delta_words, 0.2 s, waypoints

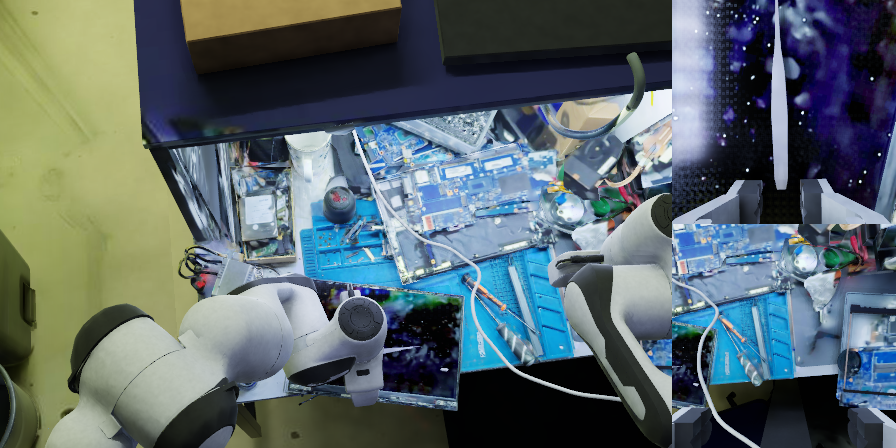R 417 1250 346, -2 100 -2, 100 2 4, 78. L 37 1521 285, 0 100 0, 13 0 -99, 22. Camera 1548, 0 94 33, 100 0 0

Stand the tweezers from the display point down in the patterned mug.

L right 1 up 2 away 1 tipaway 0 close 1
